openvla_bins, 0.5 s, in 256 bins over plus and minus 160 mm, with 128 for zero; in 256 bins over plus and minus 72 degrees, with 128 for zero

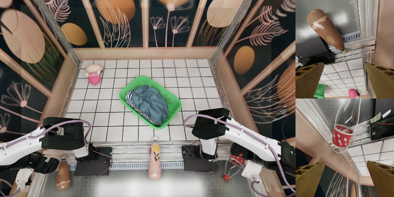R 480 266 649, 23 23 95, -92 -27 29, 92. L -488 305 647, 4 44 90, -96 -23 15, 92. Camera 849, 0 -50 -87

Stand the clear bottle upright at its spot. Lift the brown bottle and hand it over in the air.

126 146 118 124 132 150 255 150 177 98 124 104 91 255
